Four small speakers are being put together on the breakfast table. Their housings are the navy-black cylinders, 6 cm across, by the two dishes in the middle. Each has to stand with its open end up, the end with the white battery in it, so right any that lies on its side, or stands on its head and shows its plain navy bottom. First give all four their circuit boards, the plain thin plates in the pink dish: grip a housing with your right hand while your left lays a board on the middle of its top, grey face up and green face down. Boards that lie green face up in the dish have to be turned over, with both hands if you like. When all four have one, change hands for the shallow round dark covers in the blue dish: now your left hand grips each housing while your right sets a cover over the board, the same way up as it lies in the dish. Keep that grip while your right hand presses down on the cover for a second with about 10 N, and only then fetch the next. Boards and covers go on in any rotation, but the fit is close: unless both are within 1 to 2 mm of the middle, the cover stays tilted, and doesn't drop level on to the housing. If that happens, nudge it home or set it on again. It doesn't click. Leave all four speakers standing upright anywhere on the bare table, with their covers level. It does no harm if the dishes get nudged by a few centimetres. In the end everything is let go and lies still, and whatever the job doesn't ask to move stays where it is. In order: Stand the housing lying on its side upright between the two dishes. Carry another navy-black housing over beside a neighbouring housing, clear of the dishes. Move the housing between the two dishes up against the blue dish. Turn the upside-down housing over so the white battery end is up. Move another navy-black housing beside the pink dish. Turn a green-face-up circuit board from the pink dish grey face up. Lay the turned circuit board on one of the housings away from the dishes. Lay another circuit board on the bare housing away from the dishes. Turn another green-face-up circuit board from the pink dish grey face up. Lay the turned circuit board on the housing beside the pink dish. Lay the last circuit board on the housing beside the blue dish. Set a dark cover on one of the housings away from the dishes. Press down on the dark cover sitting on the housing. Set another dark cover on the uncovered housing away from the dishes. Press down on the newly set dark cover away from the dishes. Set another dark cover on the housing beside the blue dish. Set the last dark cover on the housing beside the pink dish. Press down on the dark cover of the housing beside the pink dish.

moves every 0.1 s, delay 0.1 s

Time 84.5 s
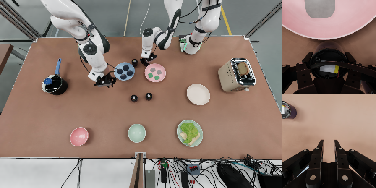C570 R440697337503599486401500484026e380570430 L514731414500600500414500448067e581579453

R516496506491500498500 L498502499500500500512
R533491512481499496500 L498497499
R543489518474499495500 L498491499
R537491520479498495500 L498492499
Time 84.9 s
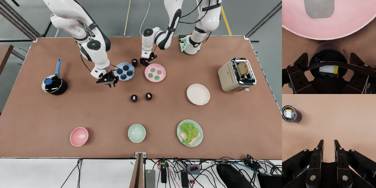C570 R449695337504596471401499484026e381570432 L514731414500600500415500448079e581578453

R534491522480498495500 L498477500
R528490516482498495500 L500477500
R531489513480499495500 L501464500
R532491514482498494500 L504469501
